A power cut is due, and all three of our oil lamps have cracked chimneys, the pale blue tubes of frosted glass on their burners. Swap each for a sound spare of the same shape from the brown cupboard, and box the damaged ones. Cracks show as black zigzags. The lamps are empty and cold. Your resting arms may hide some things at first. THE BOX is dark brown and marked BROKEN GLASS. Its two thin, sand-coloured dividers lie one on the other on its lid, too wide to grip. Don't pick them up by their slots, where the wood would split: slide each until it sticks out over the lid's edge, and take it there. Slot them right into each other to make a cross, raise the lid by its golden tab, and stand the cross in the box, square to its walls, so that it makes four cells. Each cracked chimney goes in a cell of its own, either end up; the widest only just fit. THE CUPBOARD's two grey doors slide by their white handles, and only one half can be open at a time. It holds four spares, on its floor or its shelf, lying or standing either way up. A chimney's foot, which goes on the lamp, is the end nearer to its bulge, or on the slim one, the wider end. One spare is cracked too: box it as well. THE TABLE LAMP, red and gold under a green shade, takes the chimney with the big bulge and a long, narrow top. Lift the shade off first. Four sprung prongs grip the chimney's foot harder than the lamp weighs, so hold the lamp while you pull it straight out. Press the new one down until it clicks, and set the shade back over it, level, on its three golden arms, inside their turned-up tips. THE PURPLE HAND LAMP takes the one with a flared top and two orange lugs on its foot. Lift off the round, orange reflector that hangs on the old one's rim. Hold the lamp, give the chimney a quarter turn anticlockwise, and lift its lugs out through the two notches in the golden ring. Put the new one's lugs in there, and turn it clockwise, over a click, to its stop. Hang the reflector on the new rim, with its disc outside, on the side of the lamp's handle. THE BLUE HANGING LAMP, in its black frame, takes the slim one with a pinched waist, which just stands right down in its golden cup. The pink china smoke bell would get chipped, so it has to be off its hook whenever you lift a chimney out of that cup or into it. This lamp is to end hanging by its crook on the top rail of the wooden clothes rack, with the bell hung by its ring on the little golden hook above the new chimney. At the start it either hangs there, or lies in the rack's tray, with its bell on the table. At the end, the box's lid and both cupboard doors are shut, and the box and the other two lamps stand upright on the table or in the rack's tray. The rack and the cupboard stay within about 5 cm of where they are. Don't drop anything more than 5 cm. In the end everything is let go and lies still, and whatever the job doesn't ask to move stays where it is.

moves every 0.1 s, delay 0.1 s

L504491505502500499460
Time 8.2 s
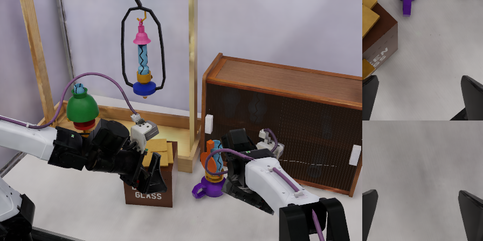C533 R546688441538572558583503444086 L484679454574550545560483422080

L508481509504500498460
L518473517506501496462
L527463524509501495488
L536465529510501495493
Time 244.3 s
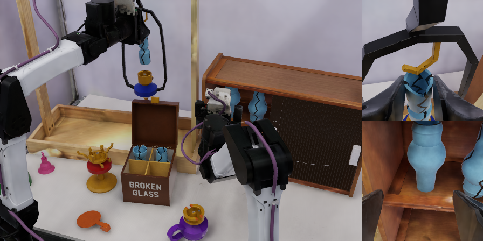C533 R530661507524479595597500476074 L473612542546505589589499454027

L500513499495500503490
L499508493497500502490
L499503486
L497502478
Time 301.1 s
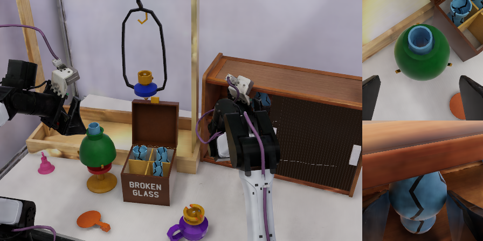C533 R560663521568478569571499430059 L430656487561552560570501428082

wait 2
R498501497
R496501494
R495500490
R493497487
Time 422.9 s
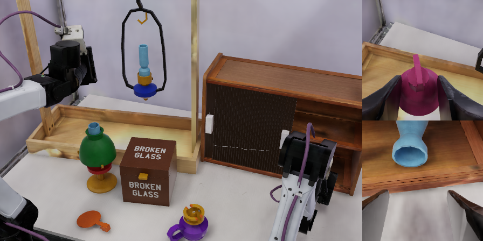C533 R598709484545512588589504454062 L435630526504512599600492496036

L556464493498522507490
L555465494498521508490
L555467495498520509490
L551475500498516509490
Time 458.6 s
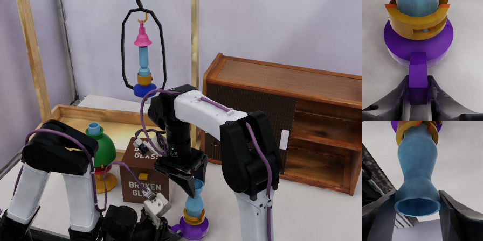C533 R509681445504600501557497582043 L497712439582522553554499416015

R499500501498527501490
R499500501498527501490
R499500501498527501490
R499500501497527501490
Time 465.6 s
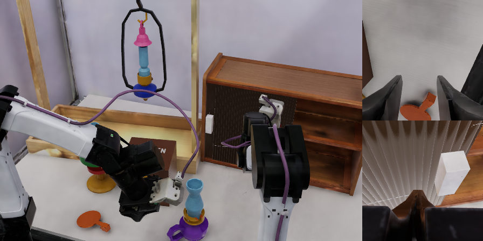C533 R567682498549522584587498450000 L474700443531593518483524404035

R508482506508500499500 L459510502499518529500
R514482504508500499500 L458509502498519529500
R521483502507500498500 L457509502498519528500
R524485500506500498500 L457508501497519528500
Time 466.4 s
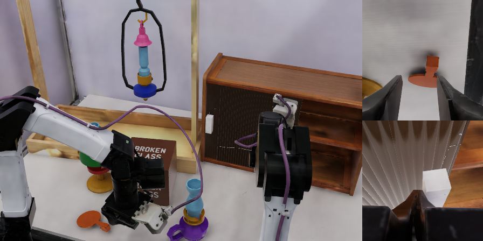C533 R578681497549520585587499450000 L458707444496599513449509414035

R538487487505502498500 L478499498497505511500
R537487486505502498500 L480499498498503510500
R536487486505501498500 L481499498498503510500
R535487486506501497500 L481499498498502510500
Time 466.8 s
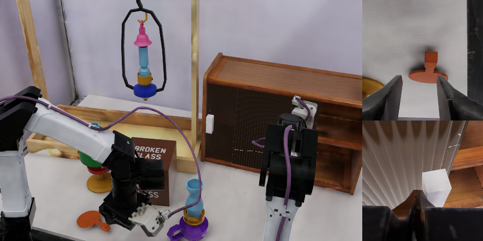C533 R590681493552521583585499447000 L457707444494599512446507416035

R534487487505501497500 L482499498498502509500
R533487487505501497500 L486500498498501507500
R534487486505501497500 L490500499499500504500
R536487486505502496500 L494500499
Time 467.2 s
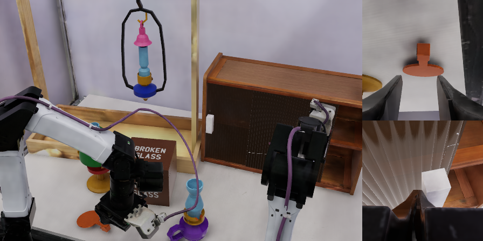C533 R601681489553521582584501446000 L453707444487599511444502417035

R537487486505503496500 L497500500
R537487487505503496500
R535487489504502496500
R534487490504502495500
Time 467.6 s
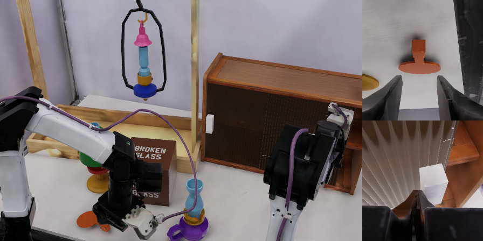C533 R610681484554520581583501444000 L452707444486598511444501417035

R530487491504502495500
R527487492504501495500
R524487493504501495500
R523487493503501495500
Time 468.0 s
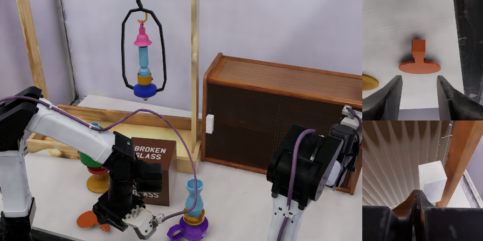C533 R617681481555520581583502444000 L452707444486598511444501417035

R518487496503501495500
R514487498503502495500
R514487498503503495500
R514487497503504495500
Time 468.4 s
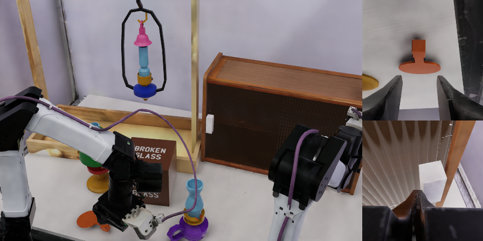C533 R618681481553520583584502446000 L452707444486598511444501417035

R505486492503504495500
R498485487503504495500
R493485483503504496500
R492485483503504496500
R490485485503503496500
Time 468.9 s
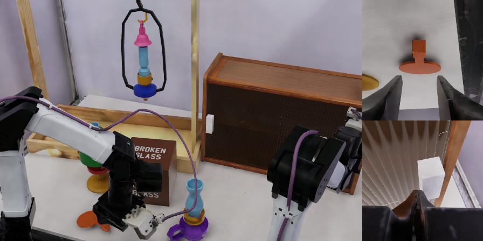C533 R617679478555519582583501444000 L452707444486599511444501417035

R489488488503502497500
R486494488502501498500
R485494489
R486493490502500498500
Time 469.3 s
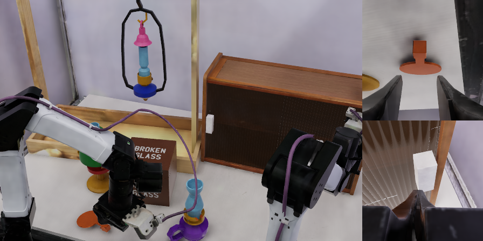C533 R616678475557518580582500442000 L452707444487599511444502417035

R486492491502500498500
R485493492
R486495493
R487497495
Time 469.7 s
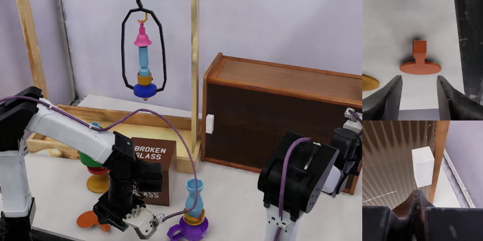C533 R615676473558516580581500442000 L452707444487599511444502417035

R488499497
R488501498
R488501498
R490500499
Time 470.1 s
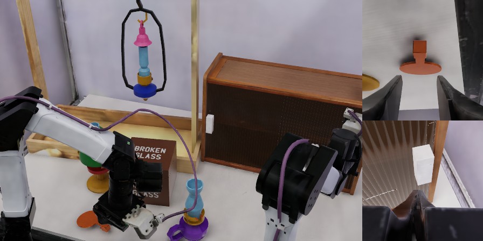C533 R613677472557517580581500442000 L452707444487599511444502417035

R495497500
R499497500
R500498500
R500498500
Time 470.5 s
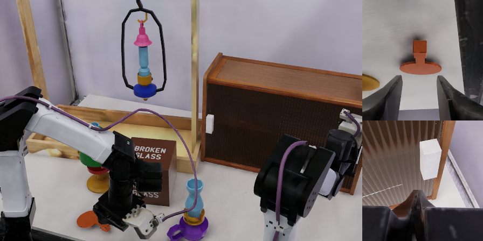C533 R612677472557517581582500442000 L452707444487599511444502417035

R500498500
R500498501
R500498501
hold
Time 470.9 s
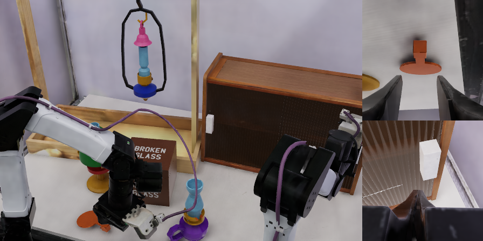C533 R612676472557516581582500442000 L452707444487599511444502417035

hold
hold
R496495495499500501540 L499506500
R492490489498500502540 L498511501
R488485482496500503540 L498517501500500501500
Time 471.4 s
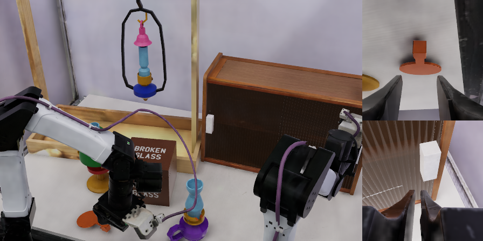C533 R611672471557514581582500442040 L451708444486598511445501417035

R485486478494500504522 L499520502
R484492476492500506518 L501520502
R484498475489500508510 L501521502
R484500475488500509500 L501520502
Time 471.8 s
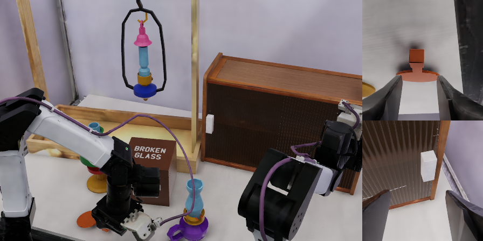C533 R605665464557516581582499442060 L450713444487599511445502416035

R485497475488500509500 L501518503
R486491476490500508500 L501517502
R486487476491500507500 L501516502
R487489477491500507500 L501513501
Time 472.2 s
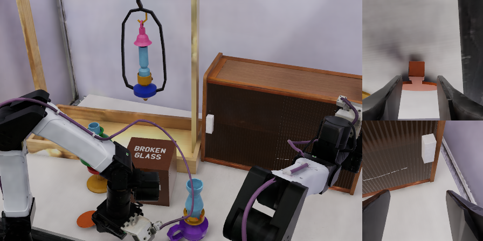C533 R600659458556523580582499443060 L450716445487599511446502416035

R487492479491500507500 L501510501
R491498486492500507500 L501507501
R495503491493500506500 L500506501499502502500
R499506496494500505500 L499505501499502503500
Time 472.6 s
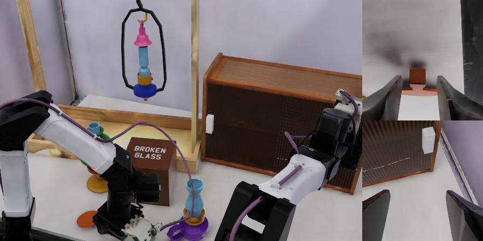C533 R597657454555528579582499443060 L451717445488599511446503416035

R501505498496500504500 L499505501499502503500
R502501499498500503500 L500502500
R503499500
R502498501 L502499500
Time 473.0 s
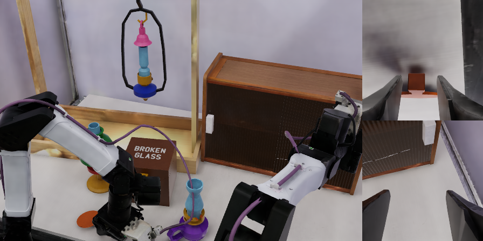C533 R597657453555531578582500443060 L450719445485598510445500416035

R502501501 L502498500
R502503500 L502498500500500499471
R501504500 L502499500500500499471
L502498500500500499480
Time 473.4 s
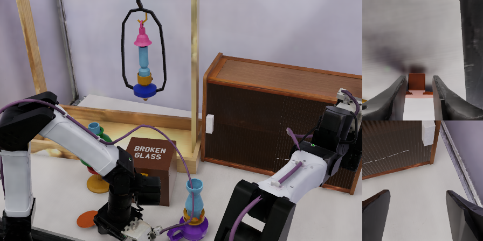C533 R597658453554533577582500443060 L450719445485598510445500417016

L502499500500500499492
L502499500500500499492
L502499500500500499492
L502499500
L502499500
L502499500
L502499500
L502499500
L502499500
L501488500
L501478500
L500465499
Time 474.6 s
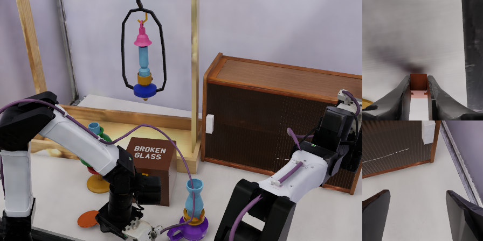C533 R597658453554533577582500443060 L451717445487599510445501417015

L495457498
L492457497500499502490
L489460497499498503490
L494468496499494499490
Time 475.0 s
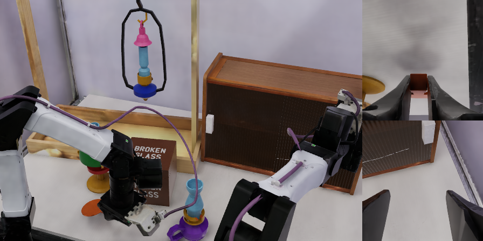C533 R597658453554533577582500443060 L455703446493599511445505417015

L499474495499490494490
L506478493499486488490
L512480493499484484490
L517480492498483481490
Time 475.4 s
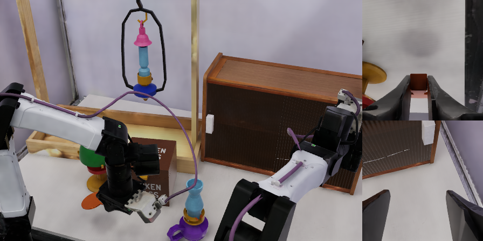C533 R597658453554533578582500443060 L456697445501599510452510413015

L523481492498482478490
L527481493498482476490
L529481494499481475490
L530482494499481475490
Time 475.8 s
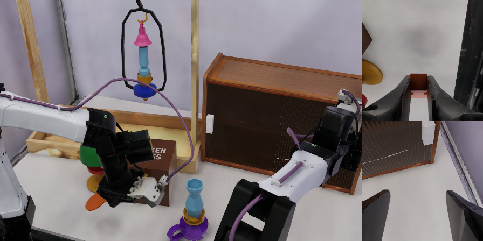C533 R597658453554532578582500443060 L462690444520597511468517407015

L531482494499481475490
L531483494499481475490
L530484495499481475490
L529485496499480475490
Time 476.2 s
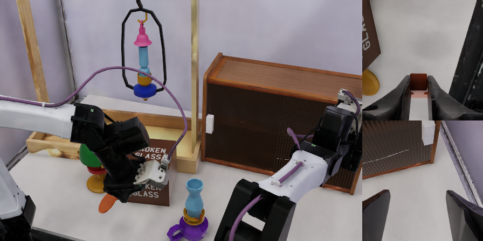C533 R597658453554532578582500443060 L470683441542589515489521403015

L529485497499480475490
L530484498499480475490
L531483499499480474490
L531482499499480473490
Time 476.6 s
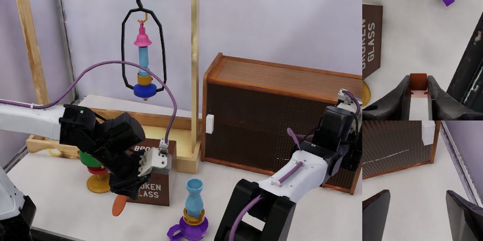C533 R597658453554532578582500443060 L477678440557579522507521403015

L531480499499479472490
L531478499499479472490
L532477500499479471490
L532476501499479471490
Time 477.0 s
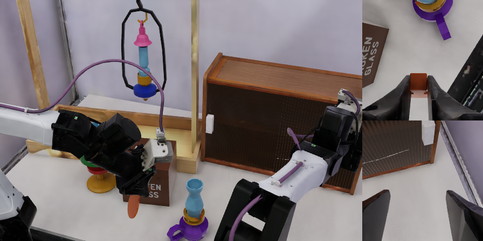C533 R597658453554532578582500443060 L483673439568567529523518404015

L531476502499478470490
L530475502498478470490
L529475502498479470490
L526479503498480473490
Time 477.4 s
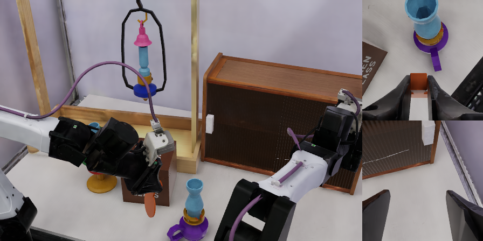C533 R597658453554532578582500443060 L491666438577548541542510410015

L524483504498482476490
L522491507498485482490
L520497510498488486490
L519502512499492490490
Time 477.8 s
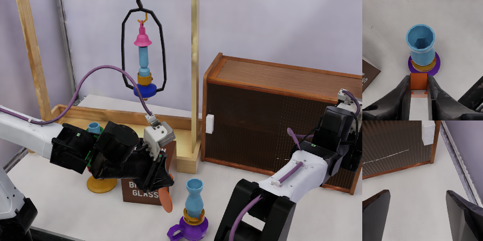C533 R597658453554532578582500443060 L496663438579538549551503414015

L518505513499494493490
L514505510499495494490
L513506510499496495490
L512504507499497496490
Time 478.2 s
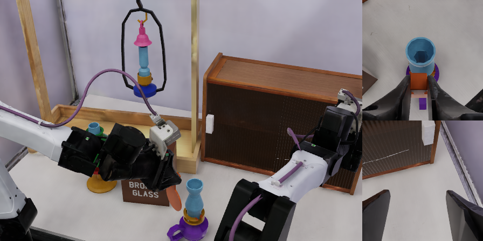C533 R597658453554532578582500443060 L499664440578536551554502416015

L512505507499498496490
L511504506499498496490
L512503505500499496490
L513502505500499496490
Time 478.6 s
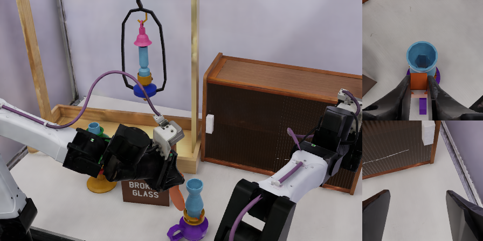C533 R597658453554532578582500443060 L501665442578536552555501417015

L514503506500499496490
L512502505500499497490
L510499504500499496490
L508496502500499496490
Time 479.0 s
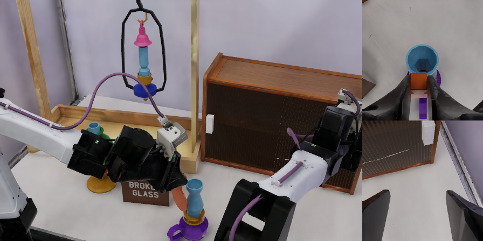C533 R597658453554532578582500443060 L502667443577537552555502417015

L508495502500499495490
L507495502500499495490
L507495502500499495490
L506496502500499496490
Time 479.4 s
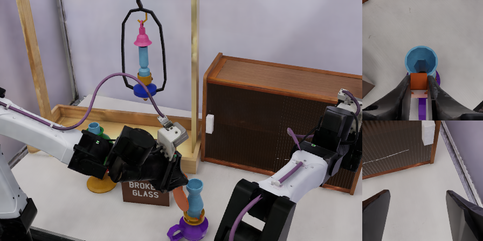C533 R597658453554532578582500443060 L503666443578535552555500417015

L504498501
L502500501
hold
hold
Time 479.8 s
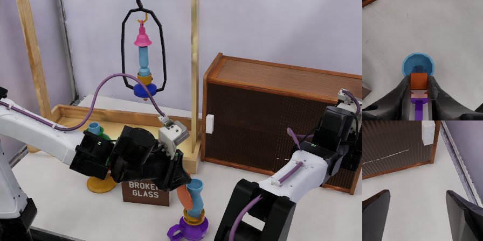C533 R597658453554532578582500443060 L505666443579533552555498417015

L498501501
L498502501
L498502501
L498502501
L498502501
L498502501
L498502501
L498502500
L499502500
L499502500
L499502500
L499502500
L499502500
L499502500
L499502500
L500503500
L500504501
L501505501
L502506502500501501490
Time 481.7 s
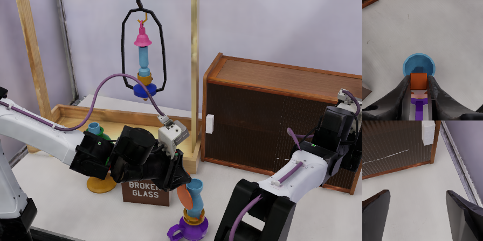C533 R597658453554532578582500443060 L504666444578534553556499417015

L504505502
L505505501
L505503499
L505501497
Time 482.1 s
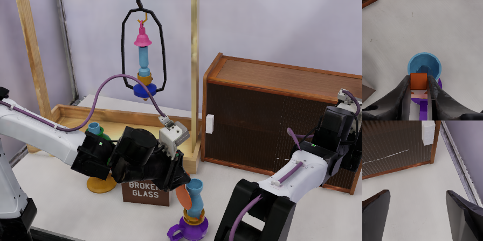C533 R597658453554532578582500443060 L504668445577535554557501418015

L505499496
L505499497
L505500497
L505502497
L504504498
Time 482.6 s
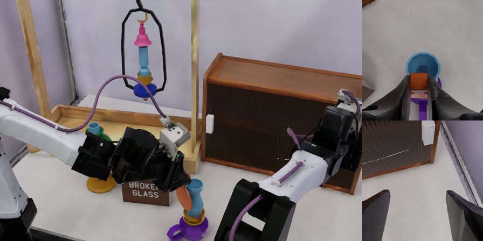C533 R597658453554532578582500443060 L505668445578535553556500417015

L503504498
L502504499
L502503499
L503504499
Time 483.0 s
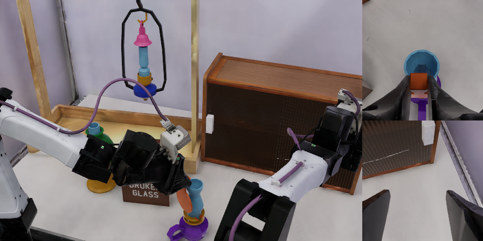C533 R597658453554532578582500443060 L504670445578535552556500417015

L503503499
L503504499
L502504499
L502504499
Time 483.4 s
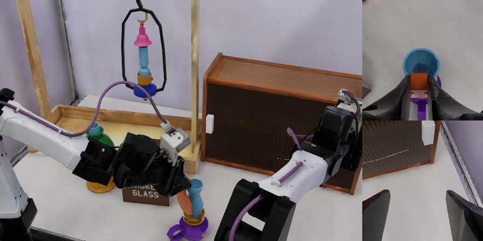C533 R597658453554532578582500443060 L505672445578535552556500417016

L502504499
L503502499
L503500499
L502500499
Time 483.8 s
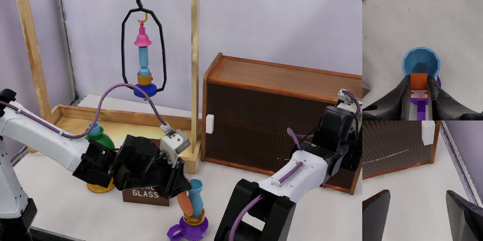C533 R597658453554532578582500443060 L505673445578534552556500417016

hold
hold
L501500499499500500530
L501501499499500500530
